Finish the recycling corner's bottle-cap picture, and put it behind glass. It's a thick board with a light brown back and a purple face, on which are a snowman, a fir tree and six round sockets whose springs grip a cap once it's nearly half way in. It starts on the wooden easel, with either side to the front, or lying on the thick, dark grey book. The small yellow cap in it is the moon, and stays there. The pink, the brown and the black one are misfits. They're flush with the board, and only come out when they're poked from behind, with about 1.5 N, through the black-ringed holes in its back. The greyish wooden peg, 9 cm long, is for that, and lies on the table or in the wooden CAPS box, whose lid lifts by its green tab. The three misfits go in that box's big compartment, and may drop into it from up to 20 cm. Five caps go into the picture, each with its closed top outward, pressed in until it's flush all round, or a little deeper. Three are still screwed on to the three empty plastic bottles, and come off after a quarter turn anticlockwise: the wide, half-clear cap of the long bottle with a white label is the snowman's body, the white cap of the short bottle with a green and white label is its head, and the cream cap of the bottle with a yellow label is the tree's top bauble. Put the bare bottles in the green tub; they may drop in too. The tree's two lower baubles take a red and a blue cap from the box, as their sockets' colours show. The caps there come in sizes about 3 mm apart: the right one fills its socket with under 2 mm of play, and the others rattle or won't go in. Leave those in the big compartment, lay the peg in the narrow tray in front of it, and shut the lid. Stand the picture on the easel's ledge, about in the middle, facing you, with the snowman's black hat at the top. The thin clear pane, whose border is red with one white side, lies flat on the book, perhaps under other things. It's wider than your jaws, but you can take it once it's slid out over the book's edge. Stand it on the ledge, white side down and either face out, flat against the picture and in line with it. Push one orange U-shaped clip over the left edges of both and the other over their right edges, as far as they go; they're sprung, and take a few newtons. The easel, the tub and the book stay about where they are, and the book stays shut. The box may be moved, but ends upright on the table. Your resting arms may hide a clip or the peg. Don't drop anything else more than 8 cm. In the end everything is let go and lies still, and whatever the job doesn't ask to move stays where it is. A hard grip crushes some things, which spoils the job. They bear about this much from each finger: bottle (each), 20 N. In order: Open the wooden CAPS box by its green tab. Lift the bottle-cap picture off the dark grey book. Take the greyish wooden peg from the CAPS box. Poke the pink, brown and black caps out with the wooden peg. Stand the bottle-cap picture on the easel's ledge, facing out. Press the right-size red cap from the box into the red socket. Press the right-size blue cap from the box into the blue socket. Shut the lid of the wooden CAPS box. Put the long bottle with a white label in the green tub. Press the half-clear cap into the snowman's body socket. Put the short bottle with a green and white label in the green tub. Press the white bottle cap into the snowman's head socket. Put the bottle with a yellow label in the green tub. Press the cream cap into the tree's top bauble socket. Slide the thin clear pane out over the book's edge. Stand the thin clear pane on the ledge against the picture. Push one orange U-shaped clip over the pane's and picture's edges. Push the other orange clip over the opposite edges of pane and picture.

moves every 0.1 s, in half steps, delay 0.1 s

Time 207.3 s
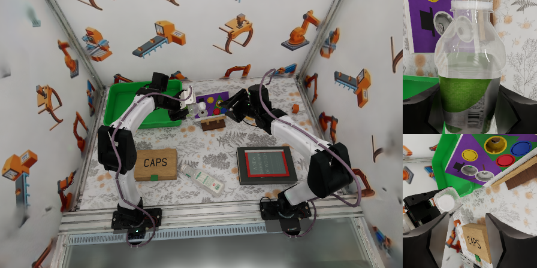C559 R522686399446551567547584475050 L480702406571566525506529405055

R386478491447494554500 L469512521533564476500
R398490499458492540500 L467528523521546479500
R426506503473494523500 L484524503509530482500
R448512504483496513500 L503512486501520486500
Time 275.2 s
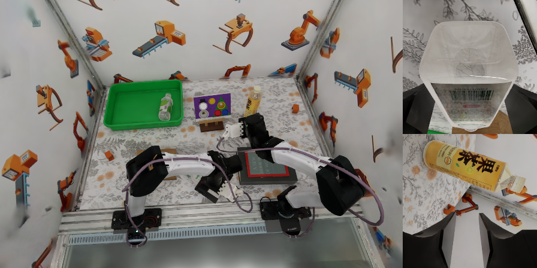C559 R558701394500543590489410543032 L505736331500600500444500417085

L500500500500500500495
L500500500500500500495
L500500500500500500495
L500500500500500500495
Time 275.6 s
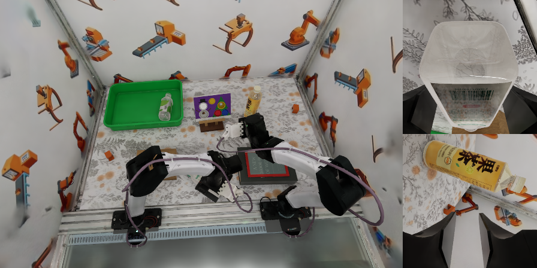C559 R558701394500543590489410543032 L505736331500600500444500417078

L500500498500500500495
L500500500500500500495
L500500500500500500495
L500500500500500500495
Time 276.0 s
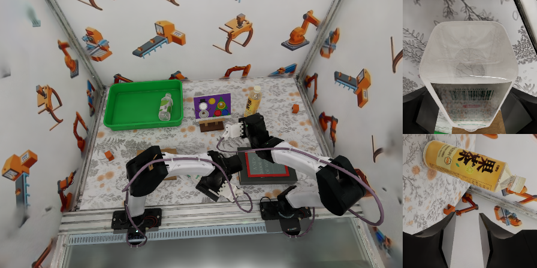C559 R558701394500543590489410543032 L505736331500600500444500417071

L500500500500500500495
L500500500500500500495
L500500500500500500495
L500500500500500500495
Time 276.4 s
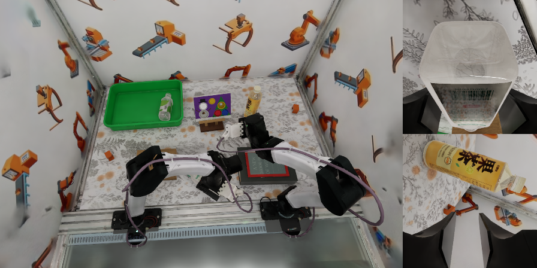C559 R558701394500543590489410543032 L505736331500600500444500417064

L500500500500500500495
L500500500500500500495
L500500500500500500495
L500500500500500500495
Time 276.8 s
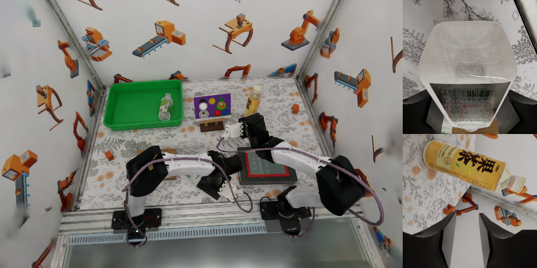C559 R558701394500543590489410543032 L505736331500600500444500417057

hold
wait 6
L498478498
L496456498
R486498493503512528526 L486442495504502500500
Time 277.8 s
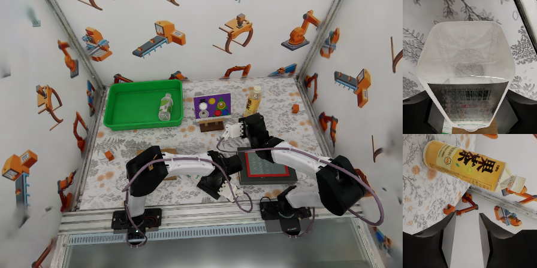C559 R558701394500543590489410543032 L504736331500600500444500417055

R475496487508522554526 L478430493508506498500
R459490480510528579513 L464424488514510497500
R447482476514532593500 L451428486518514495500
R445476475513534599500 L433442479520520499500
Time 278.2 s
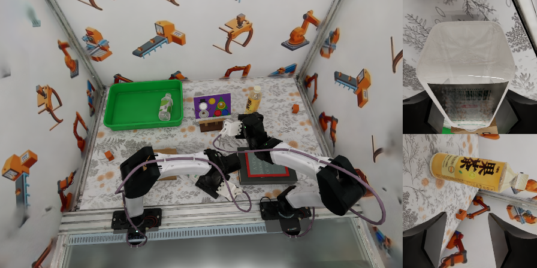C559 R554702392496542591512410542057 L503730331503600503443504418055

R447474476513534601500 L425454479520522503500
R449474478511532603500 L427458481522522503500
R447472478511532603500 L425460485524522501500
R447470478509530603500 L423462486524522501500
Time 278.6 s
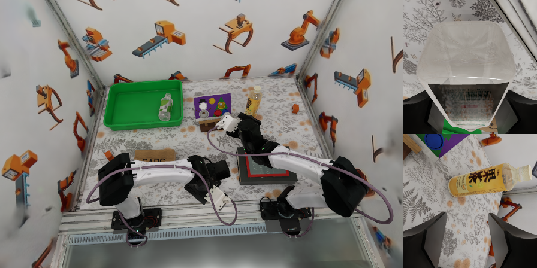C559 R545698388490535593555424534057 L493725326505599510435511425055

R447472478507528602500 L427464487524522499500
R449472478507526604500 L428458493520516497500
R449472478505524604500 L422456498518512495500
R449474476503522606500 L419444518513490487500
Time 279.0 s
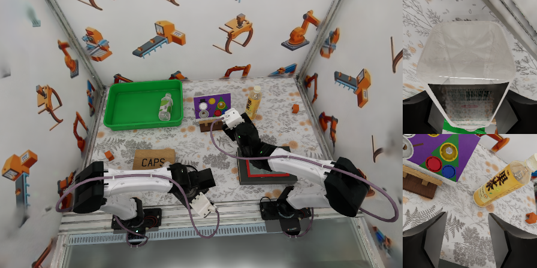C559 R536694385486526595587457525057 L483721323509598518429520432055

R451478476501520604500 L414434532507472478500
R451478476499520604500 L428428551501452472500
R451478476499518604500 L439430553493444470500
R453478476497516606500 L462434552490446465500
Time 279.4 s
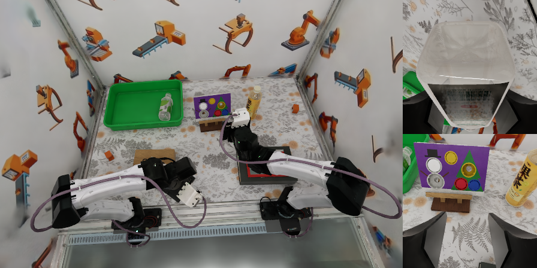C559 R528689381482518597598502518057 L471712330517595525446531422055

R455482478497514606500 L482428553492448460500
R455482478495512606500 L495422556494448452500
R453484478493510604500 L503418558494448448500
R451488478491506602500 L512404579497446438500
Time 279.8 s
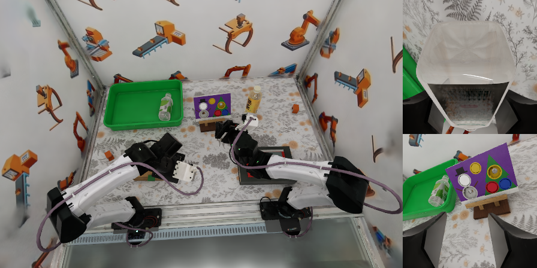C559 R522684378479508597586550514057 L464704341524593528478533408055

R453492478491504602500 L518396597499446430500
R455494478489504602500 L525386615504450422500
R455492478487502602500 L532378628512454418500
R455490480487500602500 L542368638516458413500
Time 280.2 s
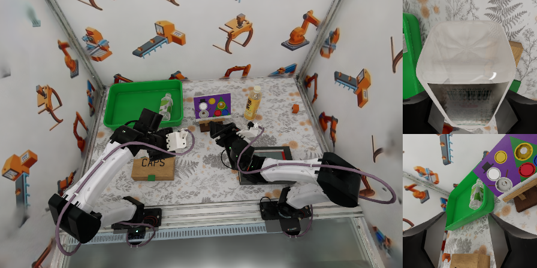C559 R515682374477501597553584511057 L461693356538586535519530407055

R457492480487500602500 L545362642520460407500
R459496480485498599500 L545362642515462401500
R459498478485498597500 L546362640511464396500
R457504482484498585500 L548370630503470396500
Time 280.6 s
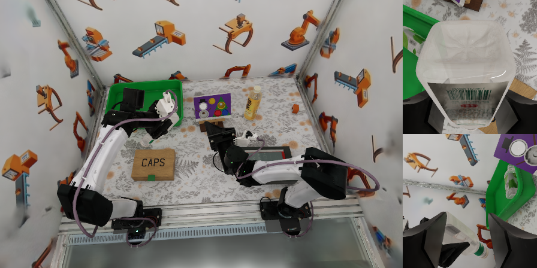C559 R508680371476496597509599506057 L462683376556567549553517417055

R451510484485496571500 L551378618497476398500
R456502502489498556500 L551390602487482399500
R461494516492498542500 L550396592481486401500
R475496521495500528500 L548406578472490407500
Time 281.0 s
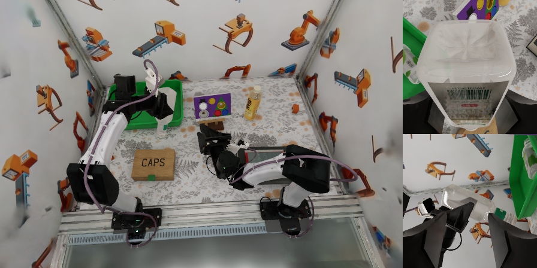C559 R501682369475495597478598500057 L466678394570546555568480430055

R481502517495500516500 L549412568468494410500
R487510515496500508500 L549420558462500414500
R487514513 L548428550458504418500
R486516509 L546436544452508422500
